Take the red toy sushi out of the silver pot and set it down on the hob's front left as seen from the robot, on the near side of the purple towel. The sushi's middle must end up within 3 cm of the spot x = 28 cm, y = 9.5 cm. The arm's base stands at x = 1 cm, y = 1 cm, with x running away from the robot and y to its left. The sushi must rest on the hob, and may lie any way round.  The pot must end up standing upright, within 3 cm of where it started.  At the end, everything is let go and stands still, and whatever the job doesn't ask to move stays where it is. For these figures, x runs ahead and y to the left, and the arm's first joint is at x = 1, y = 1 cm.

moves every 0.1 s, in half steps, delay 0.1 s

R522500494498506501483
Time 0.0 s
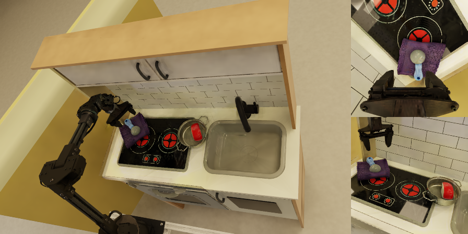C554 R373689371498599515420507441056

R536498492499512503483
R578502479496520502491
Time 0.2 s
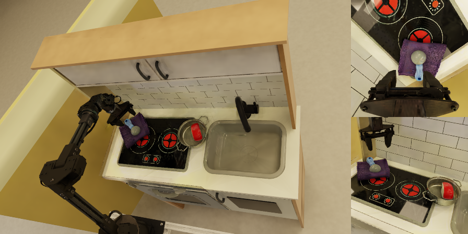C554 R375689370499599514419507442044

R607502469495524503500
R625504465495528503500
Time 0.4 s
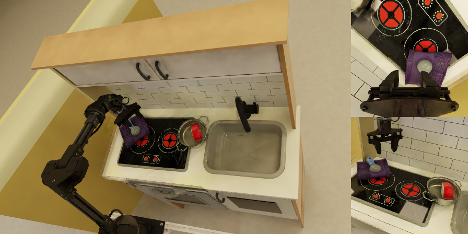C554 R383690368500599511415506447040

R633506464495530503500
R625510465495532503500
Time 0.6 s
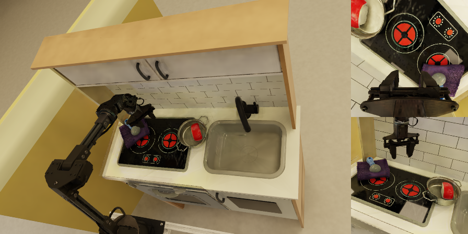C554 R396691364501600509411505454040

R617516467495534503500
R598518474495530503500
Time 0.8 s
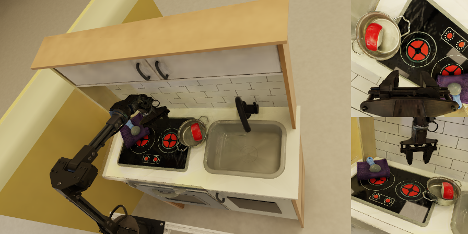C554 R408691360501600507407504464040

R585522478493530503500
R567520486495528503500
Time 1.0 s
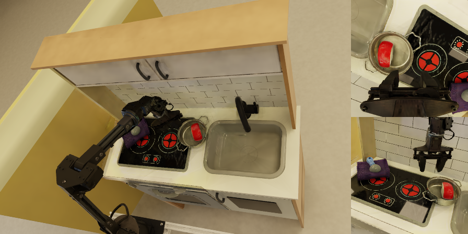C554 R417693356501600503403502474040

R555520490496524502500
R536516496496520502500
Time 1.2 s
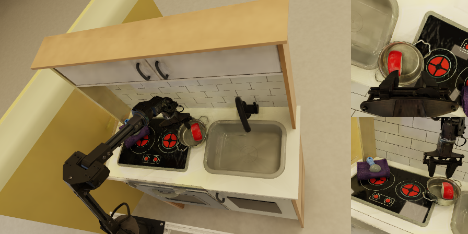C554 R423695354500600501402500483040

R525512501497518499500
R512506506500510500500
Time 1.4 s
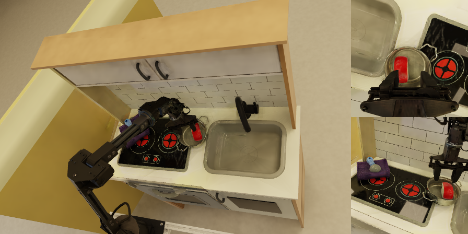C554 R426697353499600499401499490040

R502502508
R500498509
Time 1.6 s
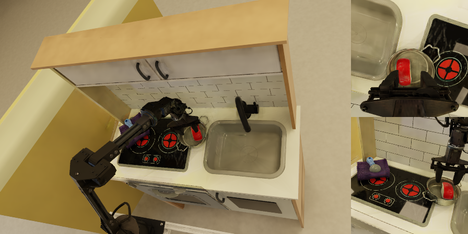C554 R427698353500600498400499492040

R499496512
R499498512
R499498512
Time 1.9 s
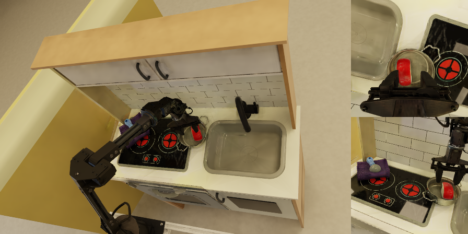C554 R427697353500600498400500492040

R498500505
R500500504
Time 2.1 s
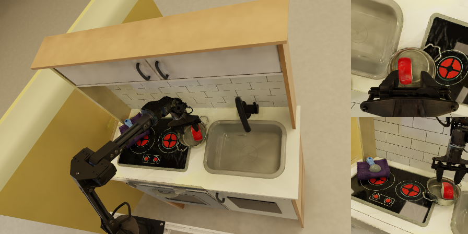C554 R428697353500600499400500492040

R500498504
hold
hold
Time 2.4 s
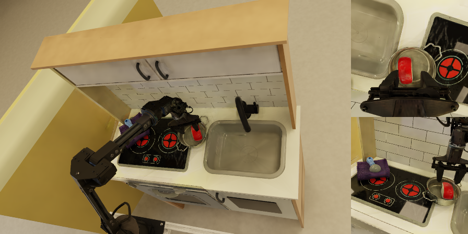C554 R428697353500600499400500492040

hold
R503518505
R508534507
R505542506
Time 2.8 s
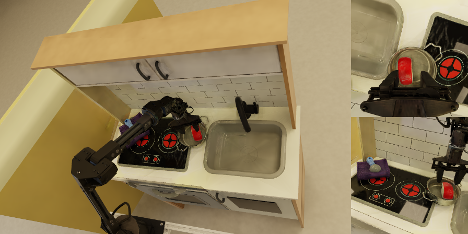C554 R428699353499600498400499492040

R505544506
R503536505
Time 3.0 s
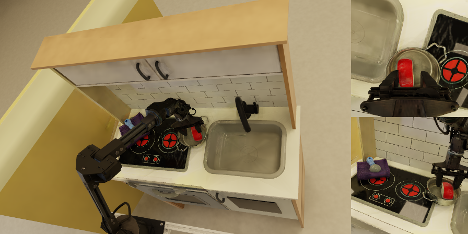C554 R428703354499600498400499492040

R501532502
R500526500
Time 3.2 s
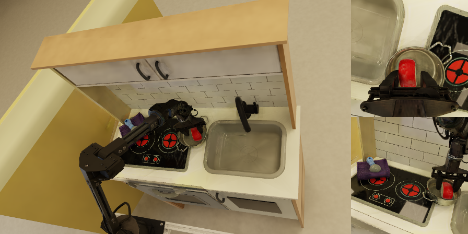C554 R429706355500600498400499492040

R500520500
R499514498500498500477
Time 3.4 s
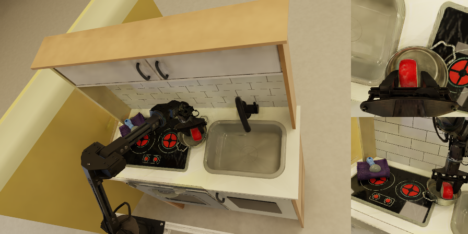C554 R429708355500600499400500492040

R499508498500498500477
R499506498500500500488
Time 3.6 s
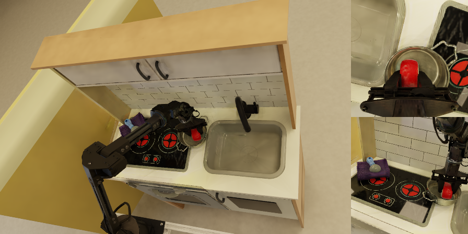C554 R429708355500600498400500492028

R499504498502500499490
R499506498502498499490
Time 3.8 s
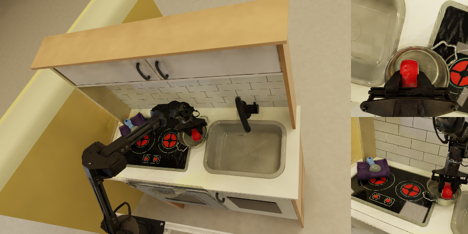C554 R429708355500600498400500492027

R498506496499500498491
R499496498
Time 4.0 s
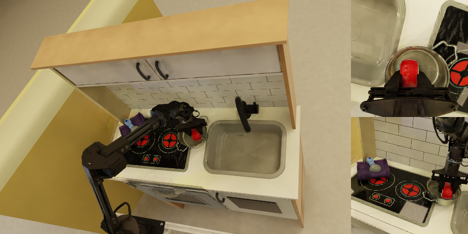C554 R429708356500600499400500492026

R499488498
R499470498
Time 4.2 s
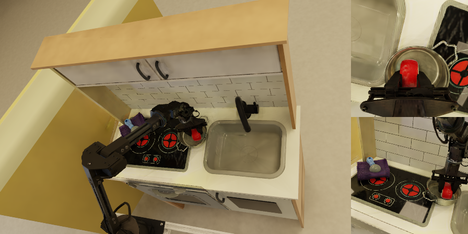C554 R429708356500600499400500492026

R499454498
R499442498
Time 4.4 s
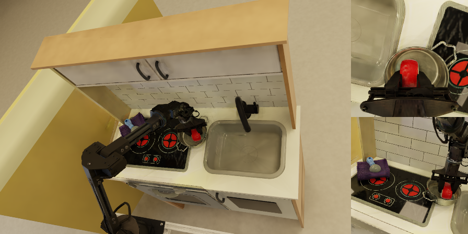C554 R429707355499600498400499492026

R501436502
R503454505
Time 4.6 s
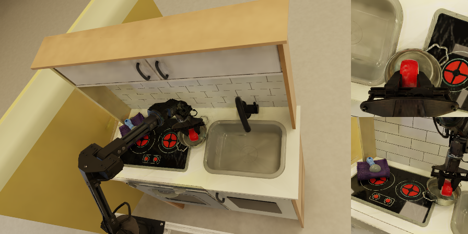C554 R428703354498600496400498493026

R502476504
R501488502
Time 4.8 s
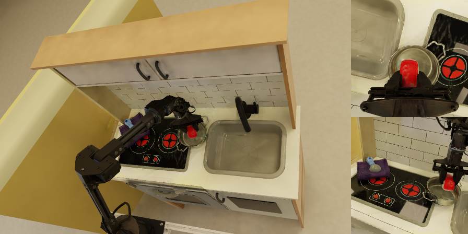C554 R428700355499600497400499493026

R501490502
R501488502
R500490500
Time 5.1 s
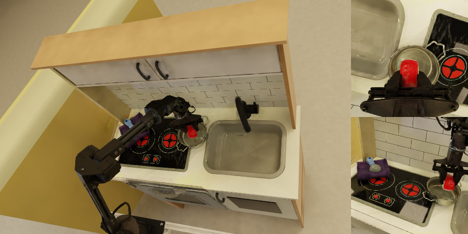C554 R428700355499600497400499493026

R501492502
R499494503
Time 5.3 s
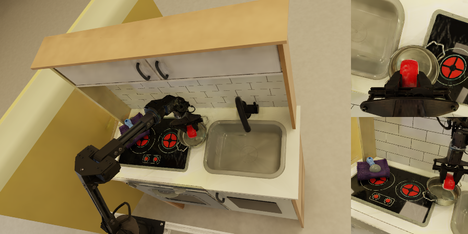C554 R428699355499600497400499493026

hold
hold
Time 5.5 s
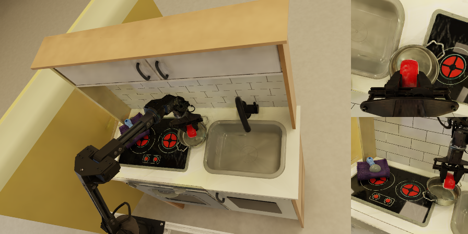C554 R428699355499600497400499493026

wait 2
R483494497
R464488495
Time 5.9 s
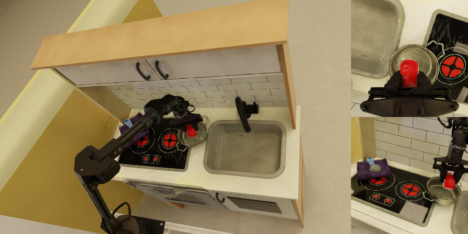C554 R428698355500600498400499494026

R429484489
R398488486
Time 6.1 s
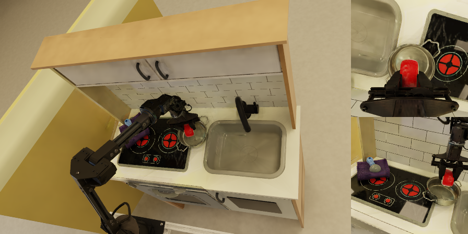C554 R425696354500600498400500496026

R379490486500492500490
R371494488502492499490
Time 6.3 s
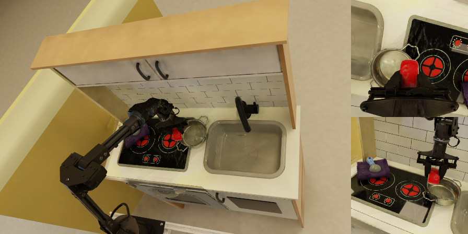C554 R415695352499600496400499497026

R370500486502492499490
R370504486503490501490
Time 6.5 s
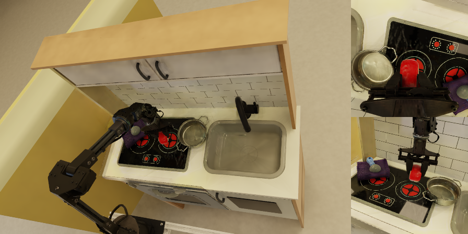C554 R403694351499600496400499497026

R380512486503490501490
R389518486502492499490
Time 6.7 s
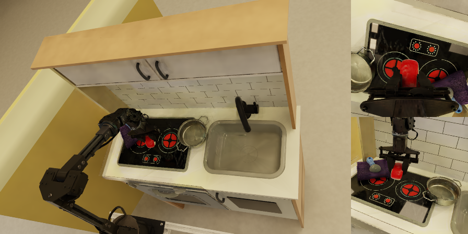C554 R394694349500600496400500496026

R403530486502492499490
R414538487500492500490
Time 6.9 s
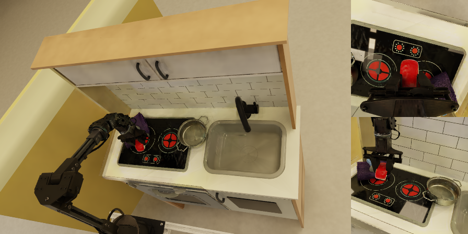C554 R382696348500600498400500496026

R439548489500494500490
R457556489500494500490
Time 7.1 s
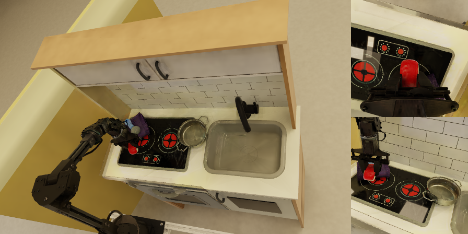C554 R375698348501600500400501495026

R477556489496496500490
R487550491496496500490
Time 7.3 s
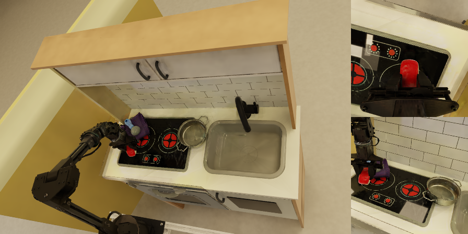C554 R371703348500600501400501494026

R495538494
R497532493
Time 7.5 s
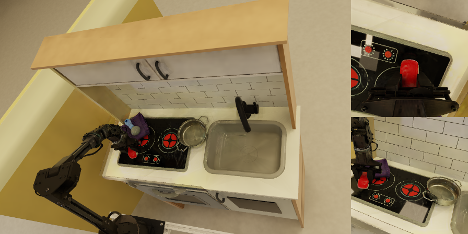C554 R371706348501600500400501493026

R499520494
R498514492
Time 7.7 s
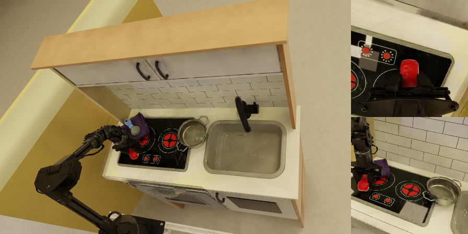C554 R371708348501600500400501493026

R497510495
R497508495
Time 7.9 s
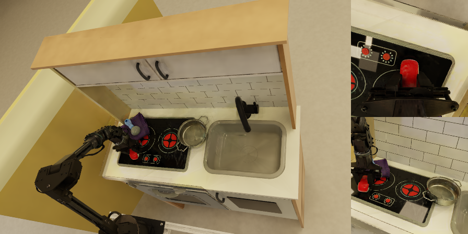C554 R371708348501600500400501493026

R499510494
R497510495
R497508495
R498506496
R498506496
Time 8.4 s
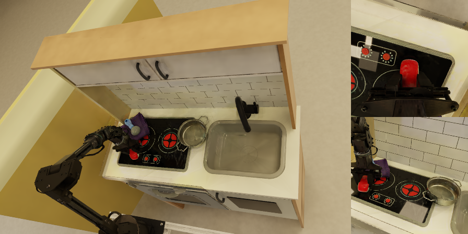C554 R371708348501600500400501493026

R498506496
R499504498
R499504498
R499504498
R498504496
R498504496
R499504498
R499504498
R499504498
R499504498
R499504498
R499504498499500498517
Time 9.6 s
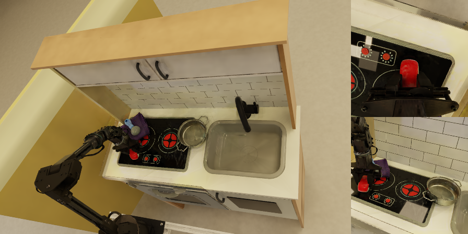C554 R371708348501600500400501493026

R499504498499500498517
R498502496497498499511
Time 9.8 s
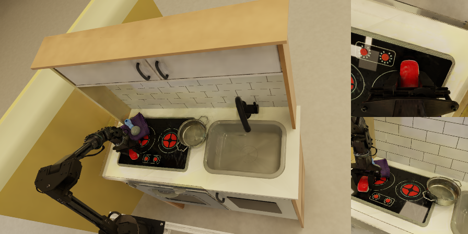C554 R370710347501600500400501493036

R502494504
R502494504
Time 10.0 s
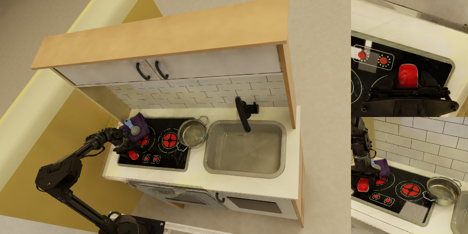C554 R370710346501600498400501493042

R501494502
R501496502
R501482502
R500468500
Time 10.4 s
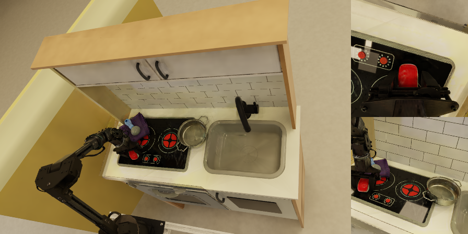C554 R370710346501600498400501493042

R500442500
R500418504
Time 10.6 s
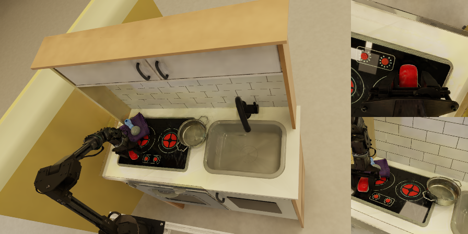C554 R370707345501600496400501493042

R500416509
R499426507
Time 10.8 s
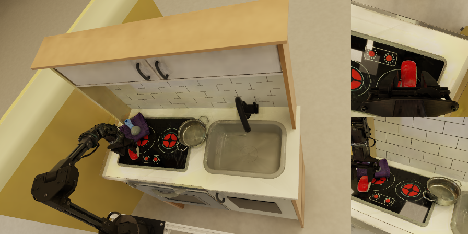C554 R370700345501600496400501493042

R500456504
R500482504
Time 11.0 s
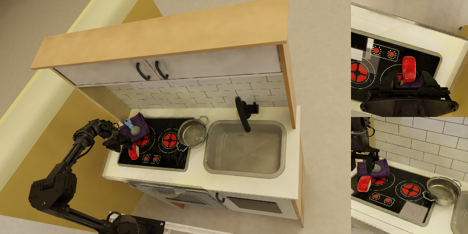C554 R370695345501600496400501493042

R501494502
R501494502
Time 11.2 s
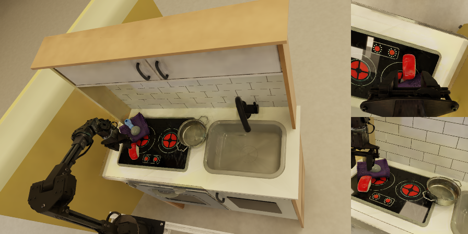C554 R370693346501600498400501493042

R499494503
R500496500
hold
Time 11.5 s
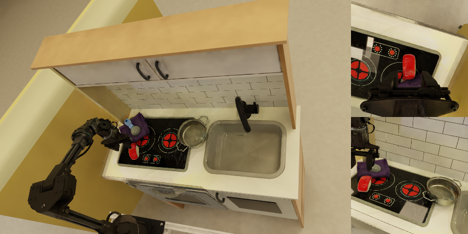C554 R370693346501600498400501493042

hold
hold
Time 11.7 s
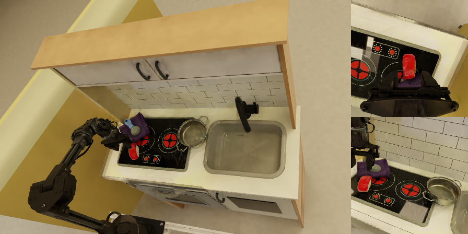C554 R370693346501600498400501493042

hold
hold
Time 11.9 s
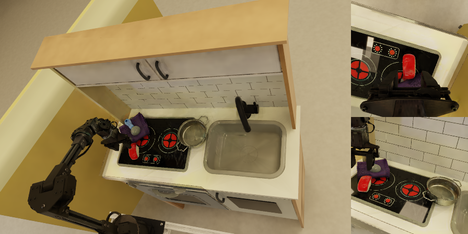C554 R370693346501600498400501493042

hold
hold
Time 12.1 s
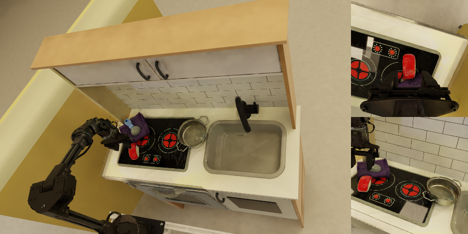C554 R370693346501600498400501493042

hold
hold
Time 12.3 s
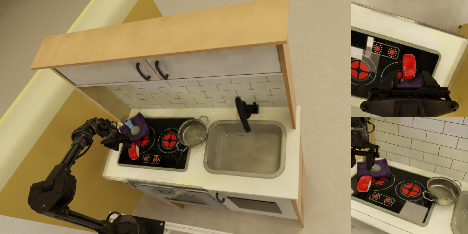C554 R370693346501600498400501493042

hold
hold
